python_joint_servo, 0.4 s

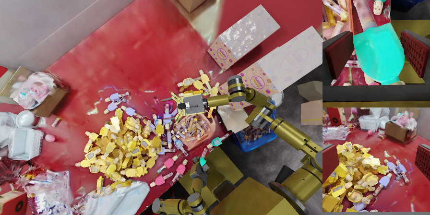R joints -34 88 -122 78 -125 58 -20, 656 -13 418, 50 79 -35, 85 -53 1, 82. L joints -126 -105 161 -120 -38 114 -11, 277 -6 184, 1 -41 -91, -100 -1 -1, 54. Camera 603 42 1304, 8 -6 -100, -64 -77 0
right.servo_j([-0.599, 1.533, -2.130, 1.367, -2.180, 1.015, -0.343])
right.gripper.move(0.082)
left.servo_j([-2.203, -1.833, 2.801, -2.099, -0.670, 1.991, -0.197])
left.gripper.move(0.054)

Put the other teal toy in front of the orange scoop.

right.gripper.move(0.083)
left.servo_j([-2.165, -1.806, 2.837, -2.082, -0.621, 1.943, -0.175])
left.gripper.move(0.037)
